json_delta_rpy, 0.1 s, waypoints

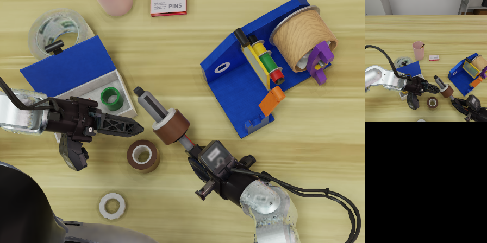R 202 -98 57, 55 68 -48, -75 65 7, 20. L 233 8 113, 8 -73 -68, -32 -67 68, 63. Camera 1 -204 877, 30 15 -94, 6 -99 -14

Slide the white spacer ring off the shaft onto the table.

{"right": {"position": {"x": -0.1, "y": -0.9, "z": -0.5}, "rotation": {"roll": -0.4, "pitch": 0.3, "yaw": -0.3}, "grip": 0.00}, "left": {"position": {"x": 25.0, "y": -8.0, "z": 17.3}, "rotation": {"roll": -11.1, "pitch": 10.0, "yaw": 2.9}, "grip": 0.78}}
